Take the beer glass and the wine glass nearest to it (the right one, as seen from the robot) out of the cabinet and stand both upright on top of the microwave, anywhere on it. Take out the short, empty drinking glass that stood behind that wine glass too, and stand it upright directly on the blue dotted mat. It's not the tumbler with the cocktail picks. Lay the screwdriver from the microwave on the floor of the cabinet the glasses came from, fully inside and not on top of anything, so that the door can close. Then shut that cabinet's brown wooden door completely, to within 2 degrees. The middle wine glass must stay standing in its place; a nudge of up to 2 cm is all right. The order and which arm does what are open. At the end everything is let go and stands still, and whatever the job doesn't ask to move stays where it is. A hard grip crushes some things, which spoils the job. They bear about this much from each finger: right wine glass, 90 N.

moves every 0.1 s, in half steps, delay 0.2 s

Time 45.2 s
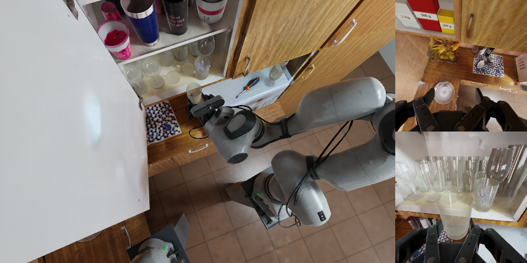C576 R499725343461543582590499544058e623634292 L363688231478587543587498549089e477628135

R457598494502502501490e334454556
R454592499502502504490
R465598505500504500490
R468604503500504500490
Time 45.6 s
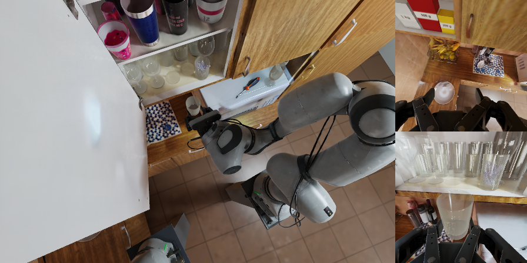C576 R494743340463542583591499541058e603631300 L363688231478587543587498549089e477628135

R459612507
R457624507500504500490e390596579
R459630511e391602564
R454620512500502500490
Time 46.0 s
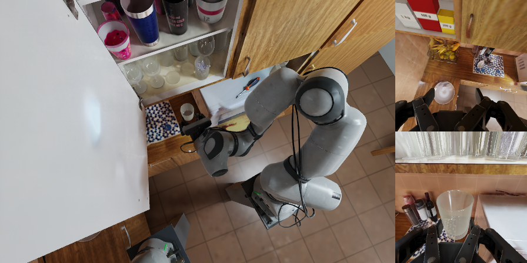C576 R487767340465543583592500539058e579643314 L363688231478587543587498549089e477628135

R457620514
R463626520500504500490e420606523
R458626520e412598505
R447618516502502501490
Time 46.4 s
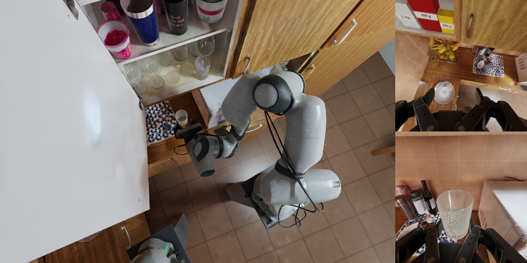C576 R479794343467544584593500537058e561666323 L363688231478587543587498549089e477628135

R452620516
R464628523498504499490e438604483
R462626522e435596469
R449618517
